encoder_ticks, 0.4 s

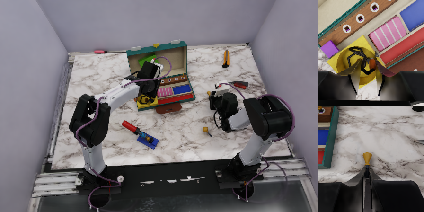R joints 7 102 21 61 -1 -3, 382 -252 25, 92 13 -36, 15 -99 3, 7. L joints -32 110 79 -22 -4 -6, 401 60 77, 54 -26 -80, -43 -90 0, 29. Camera -127 40 890, 48 -1 -88, -5 -100 -2
2132,3210,2284,2747,2042,2019,7,1678,3298,2952,1793,2004,1978,29

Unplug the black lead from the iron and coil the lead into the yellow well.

2124,3284,2277,2902,2026,2031,0,1672,3324,2904,1867,1982,1955,0
